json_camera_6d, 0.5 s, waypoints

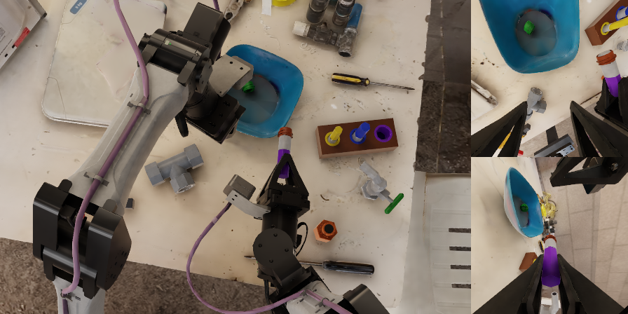R 82 12 894, 11 -91 39, 24 -36 -90, 19. L -34 -59 888, 22 28 93, 79 51 -34, 60. Camera 990, 0 -24 -97
{"right": {"position": [0.082, 0.012, 0.894], "rotation": [-0.965, -0.191, -0.181, 0.240, -0.357, -0.903], "gripper": 0.019}, "left": {"position": [-0.034, -0.059, 0.888], "rotation": [0.570, -0.815, 0.107, 0.790, 0.508, -0.342], "gripper": 0.060}}

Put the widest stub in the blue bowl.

{"right": {"position": [0.082, 0.012, 0.894], "rotation": [-0.965, -0.190, -0.180, 0.238, -0.357, -0.903], "gripper": 0.000}, "left": {"position": [0.031, -0.062, 0.872], "rotation": [0.272, -0.923, 0.271, 0.894, 0.138, -0.427], "gripper": 0.061}}
